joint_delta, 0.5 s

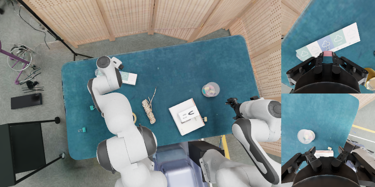R joints 0 -33 -10 -162 -7 129 20, 334 -303 211, 0 0 -100, -93 -36 0, 85. L joints 6 30 8 -109 -5 138 10, 605 397 69, -3 0 -100, -62 -78 2, 29. Camera 351 231 1181, 12 -1 -99, -6 -100 0

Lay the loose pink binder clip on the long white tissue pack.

R500500500500500500500499 L503531494524491519499471
